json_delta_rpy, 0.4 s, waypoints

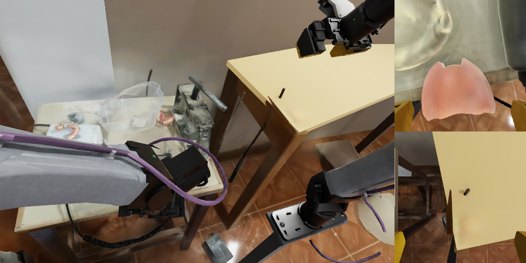R 280 -358 299, 47 -1 -88, -1 -100 0, 93. L 124 68 23, 32 -8 -94, -24 -97 0, 80. Camera -105 123 549, 59 -32 -74, -31 -94 16

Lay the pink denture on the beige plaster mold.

{"right": {"position": {"x": 0.0, "y": 0.2, "z": 0.0}, "rotation": {"roll": 0.1, "pitch": 0.0, "yaw": 0.0}}, "left": {"position": {"x": 3.3, "y": 2.5, "z": -5.6}, "rotation": {"roll": 0.4, "pitch": 0.3, "yaw": -0.5}, "grip": 0.81}}
